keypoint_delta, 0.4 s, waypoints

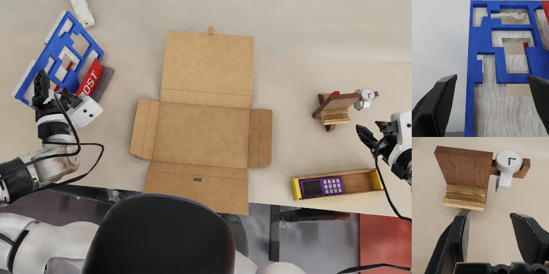R 344 579 199, -18 62 76, 97 -3 25, 39. L -317 550 285, -25 14 96, 20 98 -9, 65. Camera 684, 0 96 29, 100 0 0

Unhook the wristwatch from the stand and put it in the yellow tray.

R500501508522488519516492502 L500500500500496500501505499
